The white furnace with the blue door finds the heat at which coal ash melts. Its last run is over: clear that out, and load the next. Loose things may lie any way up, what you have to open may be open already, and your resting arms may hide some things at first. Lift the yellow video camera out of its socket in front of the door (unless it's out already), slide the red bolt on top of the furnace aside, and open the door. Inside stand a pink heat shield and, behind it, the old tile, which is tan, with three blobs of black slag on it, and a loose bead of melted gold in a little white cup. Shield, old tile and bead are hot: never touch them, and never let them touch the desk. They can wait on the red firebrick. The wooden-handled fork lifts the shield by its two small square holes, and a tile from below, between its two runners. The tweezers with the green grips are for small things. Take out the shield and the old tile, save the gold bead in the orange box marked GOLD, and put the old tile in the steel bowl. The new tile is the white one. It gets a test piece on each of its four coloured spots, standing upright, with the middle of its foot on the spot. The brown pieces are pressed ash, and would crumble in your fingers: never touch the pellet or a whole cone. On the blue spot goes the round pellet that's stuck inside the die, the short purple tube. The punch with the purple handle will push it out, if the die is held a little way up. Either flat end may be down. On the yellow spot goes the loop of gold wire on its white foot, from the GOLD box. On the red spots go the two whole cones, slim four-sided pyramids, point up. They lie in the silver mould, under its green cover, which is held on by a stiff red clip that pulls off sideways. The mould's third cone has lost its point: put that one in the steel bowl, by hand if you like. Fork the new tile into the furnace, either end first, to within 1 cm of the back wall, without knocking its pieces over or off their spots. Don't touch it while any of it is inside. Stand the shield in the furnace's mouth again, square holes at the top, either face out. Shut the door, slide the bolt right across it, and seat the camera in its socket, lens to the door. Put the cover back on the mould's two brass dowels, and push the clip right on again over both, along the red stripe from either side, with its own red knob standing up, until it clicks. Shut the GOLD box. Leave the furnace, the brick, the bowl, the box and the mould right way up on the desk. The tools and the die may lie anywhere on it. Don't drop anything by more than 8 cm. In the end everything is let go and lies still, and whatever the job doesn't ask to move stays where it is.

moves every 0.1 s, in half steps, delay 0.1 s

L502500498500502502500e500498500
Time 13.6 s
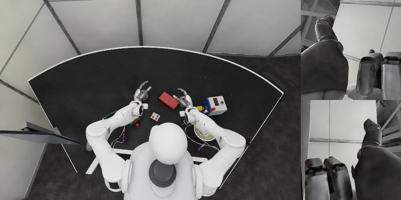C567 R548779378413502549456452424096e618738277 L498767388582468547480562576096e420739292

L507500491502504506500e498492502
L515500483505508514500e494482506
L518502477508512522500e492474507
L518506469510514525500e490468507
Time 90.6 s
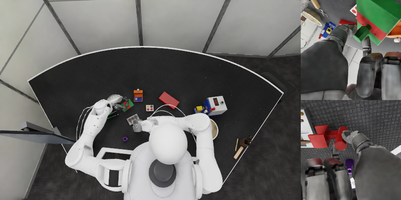C567 R479810318505596526598501478018e573729303 L451785357554584496505501600016e398743258

L448498506503488508490e499508480
L456498503501490508490e501508484
L468500500500492506490e499506486
L482500499e499502492
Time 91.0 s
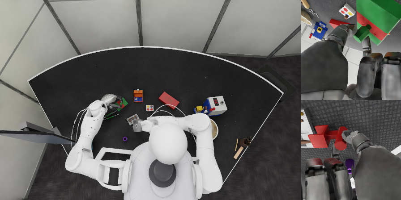C567 R479810318505596526598501478018e573729303 L443784358550586501498500600016e398745254

L494502500e500500496
hold
hold
hold
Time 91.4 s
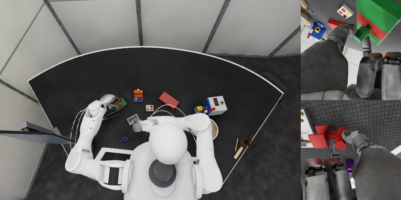C567 R479810318505596526598501478018e574730303 L441785358550587502496500600016e398745253

hold
R502498502500506502490e510510497
R517494509497522508490e537534487
R544492521491542513490e572560469
R579494538491558513490e597576449
R620502550494568506490e607576428
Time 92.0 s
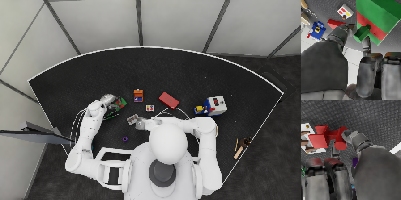C567 R485808322504598521590506456018e584738298 L441785358550587502496500600016e398745253

R654510551498570498490e608568414
R665512542501562492490e594548411
R650512527501550488490e575530424
R599508513501530490490e543514451
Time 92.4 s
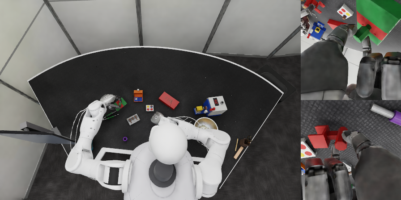C567 R517810331515598516559504419018e604750282 L441785358550587502496500600016e398745253

R538504503500510496490e517504481
R506500502
hold
hold
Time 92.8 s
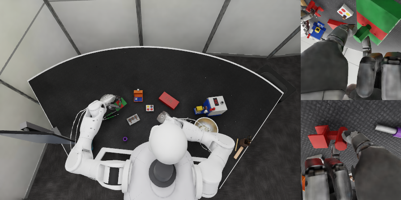C567 R525810332519597515552503415018e609752277 L441785358550587502496500600016e398745253

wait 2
R502506498
R502512498
R502514500
R500514502e499488510
R498516500e499488512
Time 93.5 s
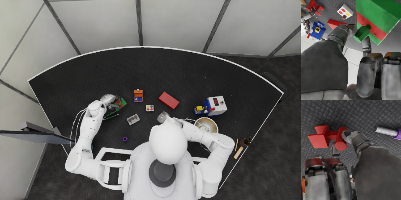C567 R526813332519597514552502415018e609752277 L441785358550587502496500600016e398745253

R500514502
R500510500
R500506500
hold
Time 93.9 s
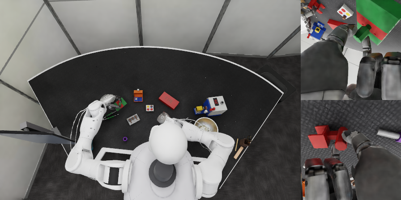C567 R526815332519597514552502415018e609751278 L441785358550587502496500600016e398745253

hold
R500502500502500498520
R500502500502500498520
R500500500500500500514
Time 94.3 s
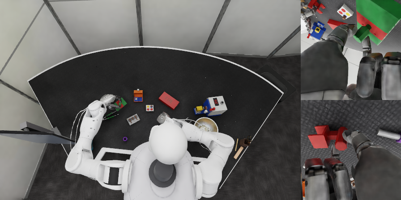C567 R526815332520597515552503415026e608751278 L441785358550587502496500600016e398745253

hold
hold
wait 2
R498488500
R494478498
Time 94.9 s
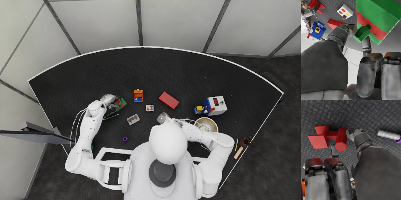C567 R525815332520597515552503415033e608751278 L441785358550587502496500600016e398745253

R494472496e503486510
R496472494e503486510
R496474496
R496474496
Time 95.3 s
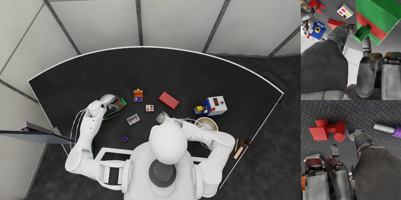C567 R524809331520597515552503415033e609749279 L441785358550587502496500600016e398745253

R496472496
R496478498
R498492498
hold
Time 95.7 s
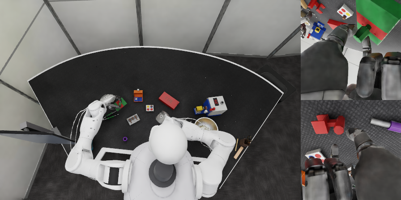C567 R523805331520597515552503415033e609748280 L441785358550587502496500600016e398745253

hold
hold
L495502510502492498490e502502500
L479512540503476488490e507510510
L459528573502454478490e516518523
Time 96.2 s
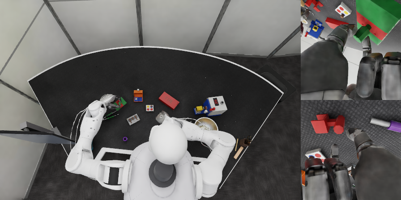C567 R523805330520597515552503415033e609748280 L440785360551586505491499600016e399746254

L437540597500436472490e525522534
L417554600496424468490e529524542
L402568589490416469490e533522546
L401576567486418471490e533518546
